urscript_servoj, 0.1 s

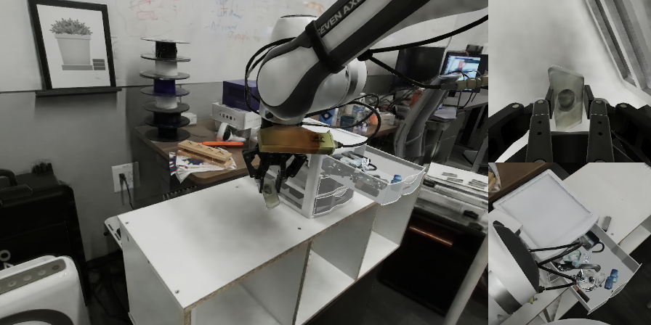R joints 31 38 -25 -99 15 139 28, 687 92 78, 11 -5 -99, -49 -87 0, 36. Camera 272 515 393, 70 -59 -40, -61 -79 7
servoj([0.5413, 0.6549, -0.4439, -1.7348, 0.2654, 2.4199, 0.4973])
rq_move(151)

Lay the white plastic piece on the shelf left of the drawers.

servoj([0.5350, 0.6997, -0.4310, -1.7346, 0.2911, 2.4921, 0.5053])
rq_move(254)
